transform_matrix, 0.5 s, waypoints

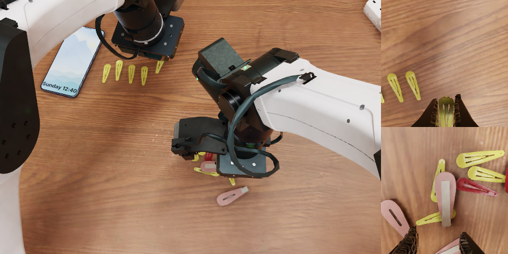R 254 -37 41, 2 14 -99, 100 2 2, 35. L 434 92 77, 20 -8 -98, -25 -97 3, 12. Camera -6 -24 699, 44 8 -90, 7 -100 -6
right matrix: -0.027 1.000 0.015 0.254 0.990 0.025 0.135 -0.037 0.135 0.019 -0.991 0.041; gripper: 0.035
left matrix: 0.947 -0.251 0.200 0.434 -0.239 -0.967 -0.084 0.092 0.214 0.032 -0.976 0.077; gripper: 0.012

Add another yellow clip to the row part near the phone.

right matrix: -0.055 0.998 0.020 0.259 0.987 0.051 0.153 -0.028 0.151 0.028 -0.988 0.045; gripper: 0.036
left matrix: 0.981 -0.044 0.188 0.445 -0.042 -0.999 -0.013 0.108 0.188 0.005 -0.982 0.047; gripper: 0.000
